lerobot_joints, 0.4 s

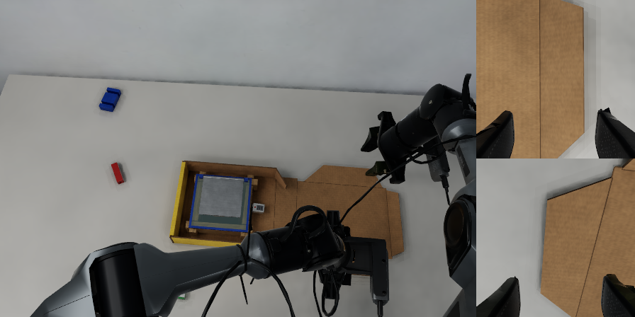R joints -6 116 -86 17 63 70, 408 -283 77, 5 26 -96, -99 -9 -8, 48. L joints -67 129 -106 0 47 24, 199 -207 83, 15 -37 -92, -99 3 -17, 49. Camera 14 -31 821, 45 3 -89, 6 -100 0
{"right_j1.pos": -5.6, "right_j2.pos": 116.2, "right_j3.pos": -85.6, "right_j4.pos": 17.2, "right_j5.pos": 62.7, "right_j6.pos": 70.3, "right_grip.pos": 49, "left_j1.pos": -67.4, "left_j2.pos": 128.5, "left_j3.pos": -106.2, "left_j4.pos": 0.4, "left_j5.pos": 47.4, "left_j6.pos": 24.4, "left_grip.pos": 50}

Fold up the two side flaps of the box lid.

{"right_j1.pos": -7.6, "right_j2.pos": 115.9, "right_j3.pos": -86.2, "right_j4.pos": 16.1, "right_j5.pos": 64.4, "right_j6.pos": 76.7, "right_grip.pos": 50, "left_j1.pos": -67.5, "left_j2.pos": 128.5, "left_j3.pos": -106.2, "left_j4.pos": 0.4, "left_j5.pos": 47.4, "left_j6.pos": 24.4, "left_grip.pos": 50}
